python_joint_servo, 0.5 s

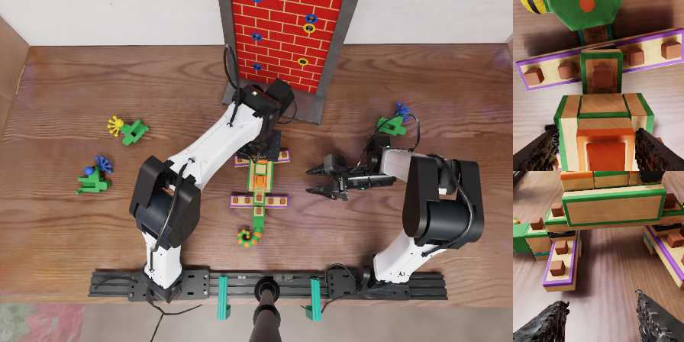R joints -5 106 46 -40 -71 -99, 257 -116 72, 3 94 -34, 100 -5 -5, 43. L joints -37 114 97 -72 2 -30, 314 20 112, 1 -2 -100, -10 -99 2, 46. Camera 0 21 873, 34 1 -94, 0 -100 -1
right.servo_j([-0.089, 1.852, 0.795, -0.695, -1.235, -1.724])
right.gripper.move(0.043)
left.servo_j([-0.647, 1.997, 1.700, -1.255, 0.030, -0.529])
left.gripper.move(0.046)

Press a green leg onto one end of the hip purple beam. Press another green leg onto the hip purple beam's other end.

right.servo_j([-0.346, 1.809, 1.055, -1.226, -1.154, -1.930])
right.gripper.move(0.037)
left.servo_j([-0.637, 1.977, 1.914, -1.475, 0.000, -0.540])
